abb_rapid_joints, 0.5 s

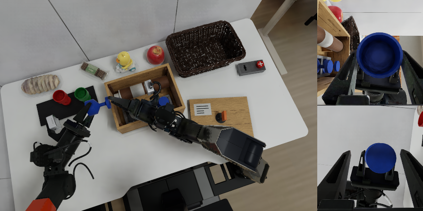R joints 47 120 -63 -60 5 89, 365 84 220, 62 78 8, 11 1 -99, 62. L joints -11 97 -33 -60 -34 -90, 364 158 214, 69 -72 -1, 0 -1 100, 50. Camera 132 9 855, 26 -9 -96, -31 -95 0
T_ROB_R: MoveAbsJ [47.3,120.2,-63.5,-59.7,4.6,89.1], vmax, fine, tool0;
T_ROB_R: g_MoveTo 61.7;
T_ROB_L: MoveAbsJ [-10.9,96.9,-32.9,-60.1,-34.4,-89.7], vmax, fine, tool0;
T_ROB_L: g_MoveTo 49.6;

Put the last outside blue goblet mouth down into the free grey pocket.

T_ROB_R: MoveAbsJ [48.7,122.1,-67.0,-57.5,3.2,89.2], vmax, fine, tool0;
T_ROB_R: g_MoveTo 58.4;
T_ROB_L: g_MoveTo 7.6;
